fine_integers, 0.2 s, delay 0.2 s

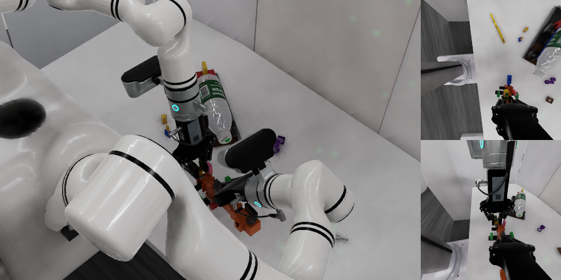R 296 -81 111, 10 69 -72, 99 -14 1, 8. L 282 -31 138, -1 -21 -98, 100 -6 0, 11. Camera -194 -531 1012, 47 46 -75, 70 -71 0
29556,-8065,11086,-19096,-16619,-7795,794,28225,-3120,13828,21756,20512,-2298,1111

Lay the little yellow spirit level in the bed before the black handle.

28225,-7107,11525,-18505,-17385,-7303,0,28483,-3189,12471,21858,20476,-2151,0
